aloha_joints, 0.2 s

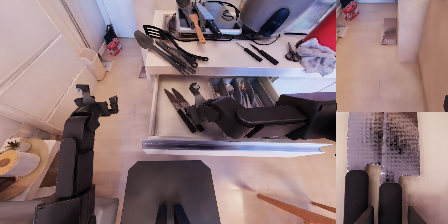R joints -53 37 93 -130 -60 -65 52, 445 -84 -123, 42 29 -86, 47 -88 -7, 31. L joints -9 -12 11 116 15 -4 -40, 513 300 -104, 93 2 -37, 1 -100 -1, 99. Torso joints 140. Base. Camera 217 25 282, 50 -2 -86, -1 -100 1
[-0.161, -0.214, 0.196, 2.028, 0.266, -0.068, -0.707, 0.99, -0.918, 0.652, 1.620, -2.275, -1.043, -1.141, 0.902, 0.31, 0.140, 0.000, 0.000, 0.000]

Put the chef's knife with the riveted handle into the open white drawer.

[-0.161, -0.214, 0.196, 2.028, 0.266, -0.068, -0.707, 0.99, -0.915, 0.651, 1.619, -2.275, -1.041, -1.164, 0.936, 0.32, 0.140, 0.000, 0.000, 0.000]
